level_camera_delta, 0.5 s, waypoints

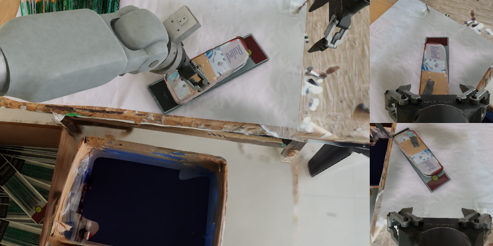R 270 872 540, -41 91 4, 11 0 99, 101. L 24 891 469, 35 88 33, 54 9 -83, 101. Camera 999, 0 94 35, 100 0 0

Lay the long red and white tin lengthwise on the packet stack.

done
